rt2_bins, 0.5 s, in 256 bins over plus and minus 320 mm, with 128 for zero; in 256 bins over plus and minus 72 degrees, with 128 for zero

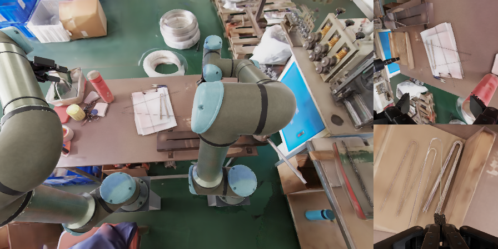R 528 -168 120, 0 0 -100, -32 95 0, 2. L 427 459 381, 26 -66 -70, 11 74 -66, 88. Camera -118 -20 935, 46 -2 -89, -6 -100 0

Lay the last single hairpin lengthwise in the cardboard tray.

0 126 91 107 128 128 110 254 128 128 128 128 128 128 0
